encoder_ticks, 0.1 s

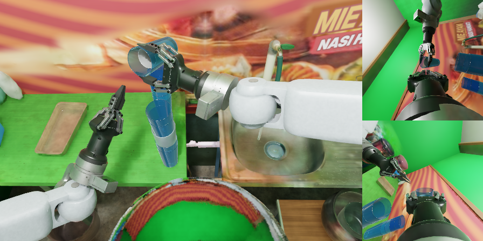R joints -126 -54 95 116 43 -4 17, 498 147 475, 49 87 -1, 33 -18 93, 72. L joints 145 1 -70 -133 10 15 -60, 447 189 426, 76 -40 51, 37 -39 -85, 5. Camera -7 -1 936, 57 7 -82, 3 -100 -6
620,1433,3125,3368,2543,2005,2240,72,3694,2058,1249,530,2160,2219,1367,5

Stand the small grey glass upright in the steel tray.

627,1429,3118,3362,2518,2003,2242,55,3694,2092,1248,541,2157,2249,1345,4
